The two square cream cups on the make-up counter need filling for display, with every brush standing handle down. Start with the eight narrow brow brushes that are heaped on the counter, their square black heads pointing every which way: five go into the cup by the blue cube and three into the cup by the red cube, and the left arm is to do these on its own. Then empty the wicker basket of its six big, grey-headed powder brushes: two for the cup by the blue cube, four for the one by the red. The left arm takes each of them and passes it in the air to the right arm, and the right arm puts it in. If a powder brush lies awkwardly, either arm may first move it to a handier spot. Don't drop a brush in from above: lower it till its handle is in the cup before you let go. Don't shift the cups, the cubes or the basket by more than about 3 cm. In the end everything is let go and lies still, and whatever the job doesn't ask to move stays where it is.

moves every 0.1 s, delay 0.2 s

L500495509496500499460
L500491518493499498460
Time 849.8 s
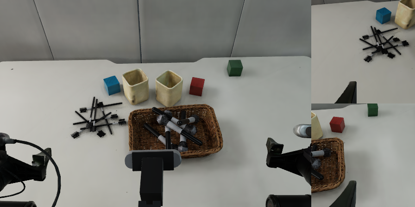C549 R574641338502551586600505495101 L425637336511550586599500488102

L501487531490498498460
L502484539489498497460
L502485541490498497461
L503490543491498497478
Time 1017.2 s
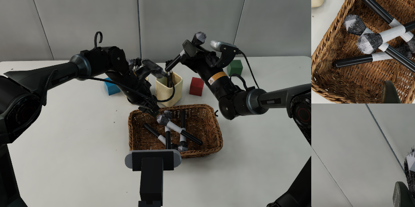C549 R518629417455487588573552545018 L496663384542590510554484417040

L499505492511522506500
L499505493511522506500
L499505493511522506500
R492502505500498497490 L498505492511523506500
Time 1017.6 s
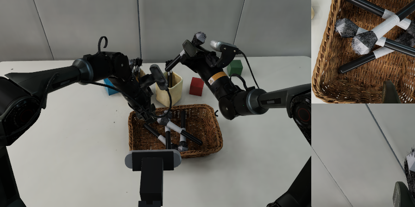C549 R518629417455487588573552545018 L495666381538592511532498405040

R484504511500497493490 L498505492511523506500
R474506518500495488490 L499504493510521506500
R467509523500495484490 L499503493509520505500
R469509519500495485490 L499502495507515504500
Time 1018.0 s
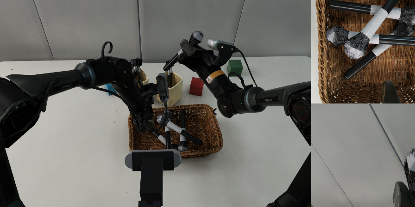C549 R516629419453488587573550546018 L495668378535593512506510401040

R468510519500495484490 L499503495506514504500
R467510521500494483490 L499503495506514504500
R466510522500494483490 L499503495506515504500
R464511522500494483490 L499503495506515504500
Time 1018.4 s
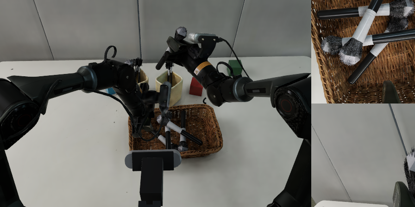C549 R506632426447495585577538551018 L495669376533594513487518402040

R463511522500494483490 L499503494506515504500
R463510521500493483490 L499503494506515503500
R464512521501493482490 L499504494507517504500
R464513522501494482490 L499504493508520505500
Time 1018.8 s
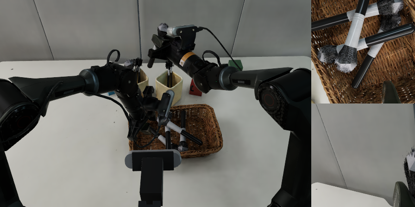C549 R495635434441505580579524557018 L494671374531594513469523408040

R473516517500496486490 L499505492509522506500
R482518512500498490490 L498505492509523506500
R492518506500499494490 L498505492509523506500
R497518503500500497490 L498505493508522506500
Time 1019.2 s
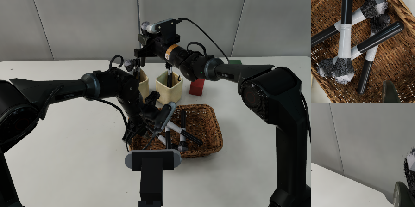C549 R485640441437514576578510562018 L494673371529595514448528419040

R499517501 L499504493507519506500
R499515500 L499504494506517505500
R500521499 L499502496504510503500
R500528499 L499500499502505501500
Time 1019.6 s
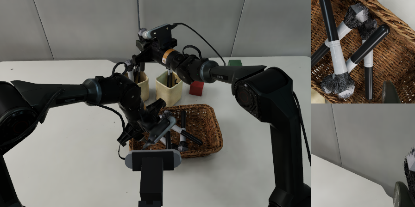C549 R483647442437517576577507563018 L493675369526595515428530437040

R501533499
R501535500
R501534500
R502533501
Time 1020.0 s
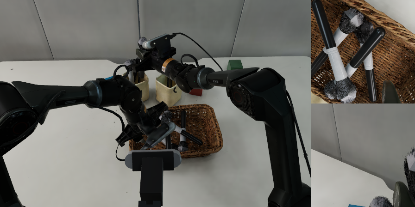C549 R483656441437517575577507563018 L493676368526595516423530443040

R503522501
R503519501
R503516501
R503516501
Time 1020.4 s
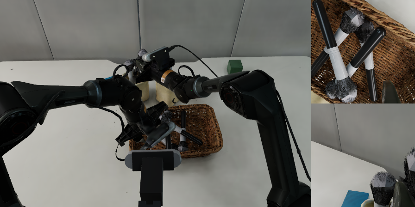C549 R482667441436517575577507564018 L493675368526595516423531443040

R503514501
R503512501
R504510501
R504509501
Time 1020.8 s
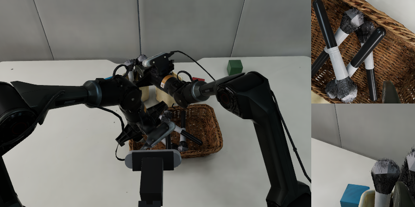C549 R482672441436517575577507564018 L493675368526595516423531443040

R504508501
R504508501
R504509502
R504507502
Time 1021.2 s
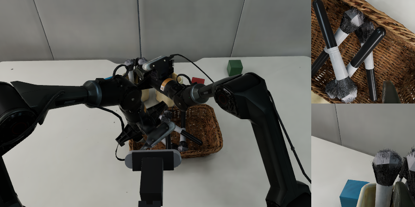C549 R482675441436517575577507564018 L493675368526595516423531443040

R504504502
R504500502
R504498502
R504498502
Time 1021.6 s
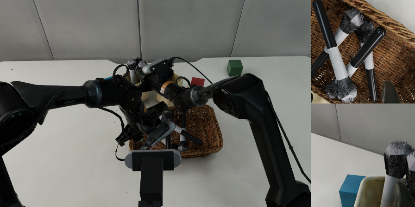C549 R482678440436517575577508564018 L493675368526595516423531443040

R504498502
R503499501
R503500501
hold
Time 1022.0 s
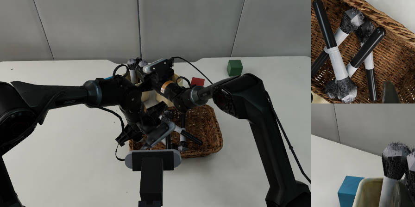C549 R483677441436517575577508563018 L493675368526595516423531443040

hold
hold
hold
hold
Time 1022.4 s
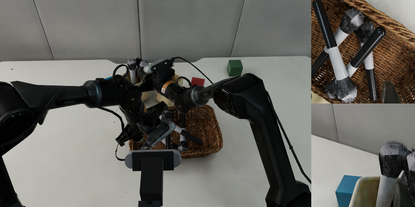C549 R483678441437517576577508563018 L493675368526595516423531443040

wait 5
R500499500500500500517
R500498499500500500517
R500499499500500500514
hold
R505496493
R510490487
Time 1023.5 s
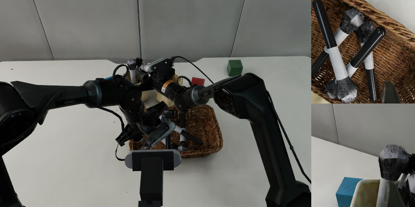C549 R483677441437516576577507563033 L493675368526595516423531443040

R516481481499500498500
R519474478499501497500
R517476481499501497500
R518479479497502494516
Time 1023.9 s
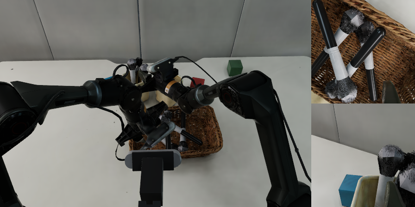C549 R487673437437517576578508563034 L493675368526595516423531443040

R520482476495503492516
R522483474493504490509
R522482473493503490500
R521481471493503490500
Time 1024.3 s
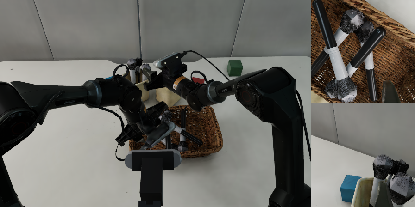C549 R494663430440521577579504561049 L493675368526595516423531443040

R519482470493502490500
R519483469493502491500
R520483469493502491500
R520484469493501492500
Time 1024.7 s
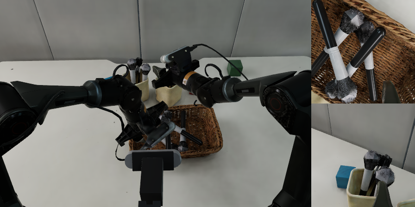C549 R502654421445530578582500557050 L493675368526595516423531443040

R520485468492501493500
R521486467492500493500
R521487468492500493500
R521488467492500494500 L505501502499499500494
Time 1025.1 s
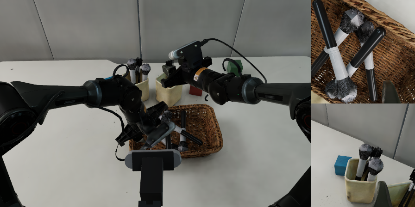C549 R509645412450538578583497556050 L493675368526595516423531443040

R522489466492499494500 L510502503497497499494
R523490466491499495500 L514503505496496499500
R524491466491499495500 L520505508494494498500
R525492465490499496500 L525506510492492497500
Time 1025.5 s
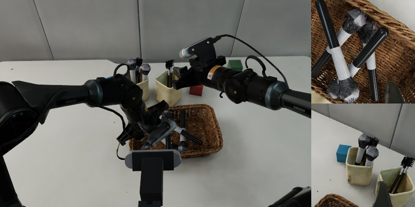C549 R517638401451545575583496556050 L494675369526595516424531443035

R525493465490499496500 L527507510491491497500
R526494465490499496500 L531507511490490497500
R526494465491498496500 L533508512489489497500
R524495467491498497500 L533508512489489497500
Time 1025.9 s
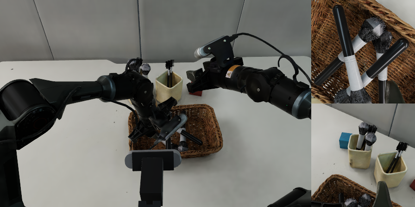C549 R525633390453551572582497557050 L502676371528595510429528436035

R519496471492498498500 L532508512489489497500
R514497476493499498500 L529507511490490497500
R511497481495499499500 L525507509491491497500
R509496485496499499500 L521506507493493498500
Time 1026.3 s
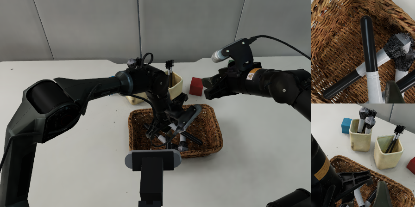C549 R533630380453557567582499557050 L513678375530595503437523426035

R506497490497499499500 L514504505495495498500
R502498494 L512504504495496499500
R500499497 L511503504496496499500
R499499498 L511504505496496499500
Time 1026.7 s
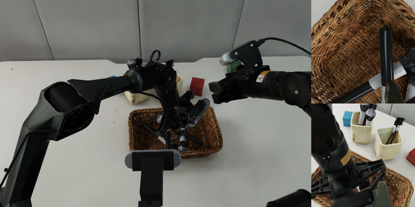C549 R536629376454560566582500558050 L519680377533595499442519421035

R499498499 L510504504496495499500
R499498499 L510504504496496499500
L510504504496496499500
L509503504497496499500
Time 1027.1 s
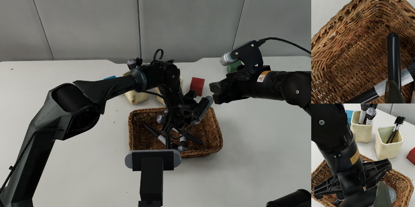C549 R537629376454560565582500558050 L522680379533594497445517418035

L506503502498497499500
L503502502
L502502501
L502502501
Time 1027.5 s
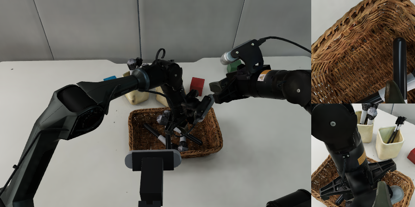C549 R536628375454560565581500558050 L523681379534594495447515417035

L502502501
L502502502
L502501501
hold
hold
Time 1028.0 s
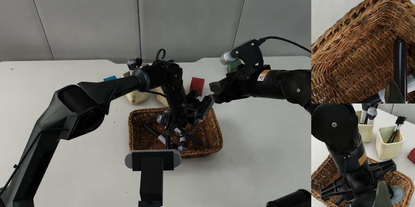C549 R536628375454561565581500558050 L524681379534594495448515416035

hold
L502504499501500503500
L503508497503501506500
L506516496505501509500
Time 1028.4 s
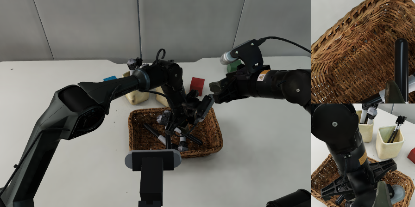C549 R536629375454561564581500558050 L524681380535594495448515416035

L508522492507502512500
L508527493505502509500
L507529495503502506500
L505525498502501503500
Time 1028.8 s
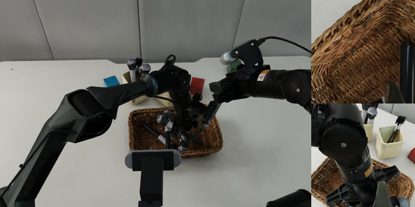C549 R536629375454561564581500558050 L526686379527596499447514416035

L505520500
L506510501503501500500
L505505500503502499500
L503502499502502500500
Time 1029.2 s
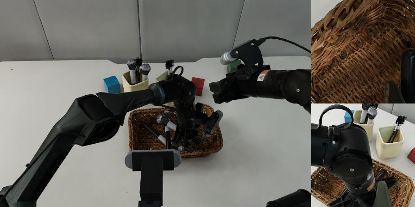C549 R536629375454561564581500558050 L527694378523597499447512416035

L503501499
L502501499
L502501499
L502500499502502500466
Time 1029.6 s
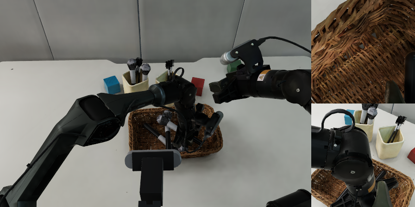C549 R536629375454561564581500558050 L527695378523597500447512416035

L501499499501501500466
L501499500501501500481
L500499500501500500484
L500499500500500500484
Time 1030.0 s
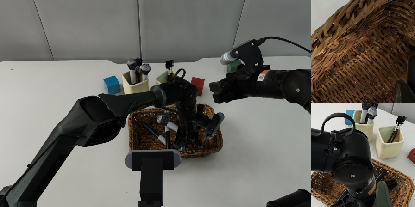C549 R536629375454561564581500558050 L528695378523597500446513417017

L500499500500500500484
L499495500
L499489500500500499490
L499480500502500497490
L500471500503500495490
L500464500505500492490
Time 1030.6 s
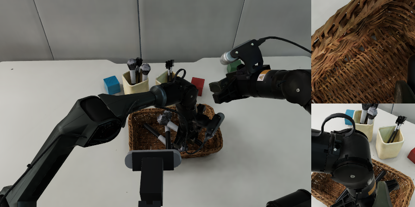C549 R536629375454561564581500558050 L528695378523597501446514417017

L501461501506500490490
L502472501505500492490
L502484500502500495490
L502494500
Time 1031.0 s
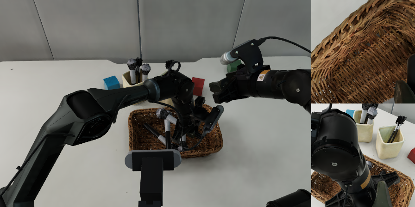C549 R536629375454561564581500558050 L527685378529595506447522418017

L501497499
L501497499
L501497499
L500497499
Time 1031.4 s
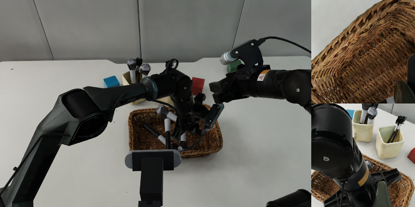C549 R536629375454561564581500558050 L528683378531595508447524419017

L500498500
hold
hold
hold
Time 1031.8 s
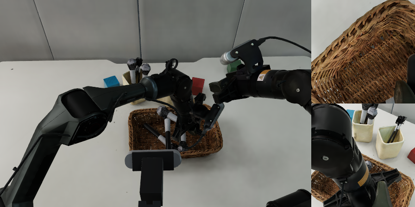C549 R536629375454561564581500558050 L528682378532594507447524419017

L497497503503502501490
L496496505505504502490
L493493508510508504490
L491492511514511506490
L490490512517513507490
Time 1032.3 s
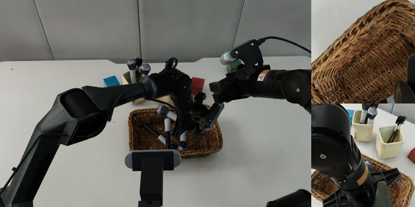C549 R536629375454561564581500558050 L528681379532594508445525420017

L490489513518515508490
L490488513518516508490
L490488513519516509490
L490488513519516509490
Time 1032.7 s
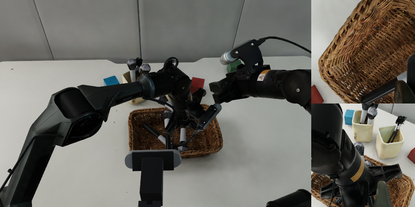C549 R536629375454561564581500558050 L524678382527594519433533433017

L491487513519517509490
L491487514519517508490
L491486514519517508490
L491486514520517508490
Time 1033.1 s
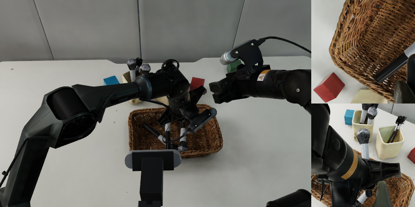C549 R536629375454561564581500558050 L520674386524592532420537453017

L492486514520517508490
R494502507497501500500 L492486513520517508490
R489503514494501500500 L492486513519517509490
R481504523489502499500 L493486513519516508490
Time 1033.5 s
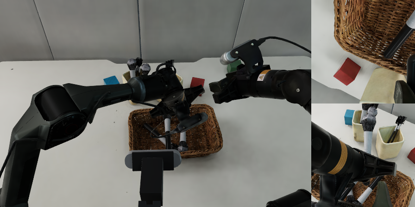C549 R536628376454561565581500558050 L516670391523586546411538475017

R476507528486502498500 L494486512518516508490
R480507522488502498500 L497489509514512506490
R480507523487502498500 L497490509512511505490
R478506525486502498500 L496490509512510505490
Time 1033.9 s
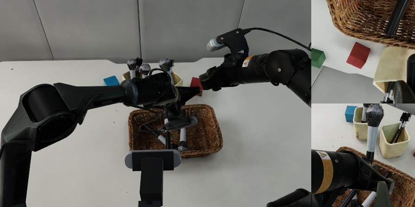C549 R530630383455568558583506556050 L512667395525579557406533497017

R476507526486502497500 L496491509512510505490
R475508527485502497500 L496492509511509505490
R474508528484502497500 L496493508509507504490
R475507527485502498500 L496494508508506503490
